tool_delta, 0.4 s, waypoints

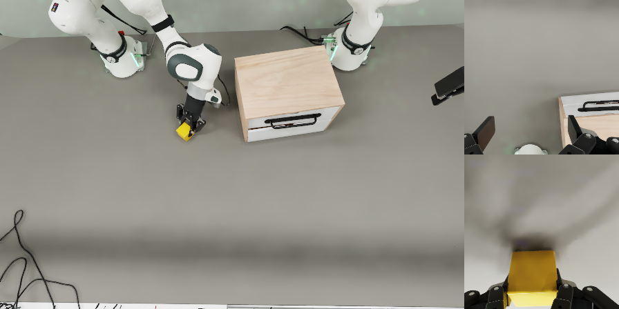R -231 901 430, -40 78 -47, 76 -1 -65, 48. L 444 444 273, 2 100 8, -100 3 -5, 89. Camera 930, -4 94 34, 100 4 0

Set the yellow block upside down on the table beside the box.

R480506473500506500460 L500500500
